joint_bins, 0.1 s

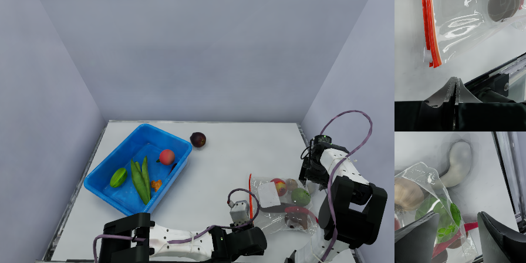R joints -20 103 77 -48 14 2, 318 -465 88, 15 -32 -93, -43 -87 23, 50. L joints -82 114 74 -4 -24 -76, 111 -204 75, 49 -59 -65, -11 -78 62, 3. Camera -81 -7 864, 66 2 -75, 2 -100 -1

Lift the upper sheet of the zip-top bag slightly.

128 129 129 128 128 128 138 128 128 128 128 128 128 9
